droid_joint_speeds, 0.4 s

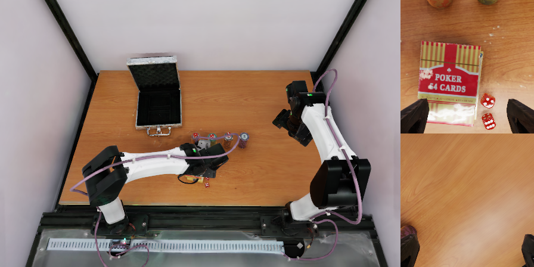R joints 2 87 76 -70 10 45, 299 -323 168, 17 -17 -97, -69 -72 0, 89. L joints -64 99 67 -45 -19 -55, 201 13 80, 38 -5 -93, -12 -99 0, 68. Camera -172 -6 965, 51 2 -86, 1 -100 -2

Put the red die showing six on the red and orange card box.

[0.00, 0.00, 0.00, 0.00, 0.00, 0.00, 0.00, -0.33, 0.32, 0.26, -0.32, -0.11, -0.99, 0.55]
